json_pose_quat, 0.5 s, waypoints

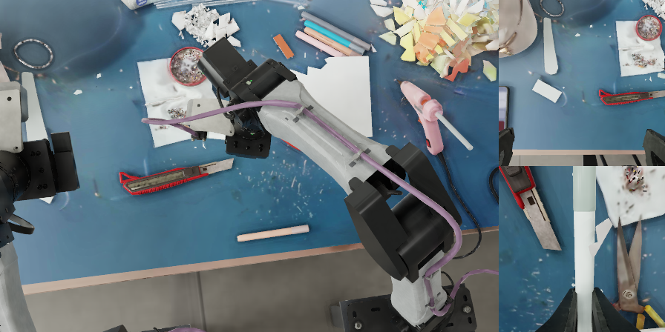R 325 -6 71, 3 12 -99, 97 -24 0, 9. L 277 269 308, 46 -2 -89, -2 -100 1, 90. Camera 61 23 1056, 21 -3 -98, -14 -99 0
{"right": {"position": [0.325, -0.006, 0.071], "rotation": [0.041, -0.787, -0.614, -0.049], "gripper": 0.009}, "left": {"position": [0.277, 0.269, 0.308], "rotation": [0.007, 0.971, -0.011, 0.237], "gripper": 0.090}}

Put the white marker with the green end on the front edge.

{"right": {"position": [0.197, 0.083, 0.062], "rotation": [0.044, -0.718, -0.694, -0.040], "gripper": 0.000}}
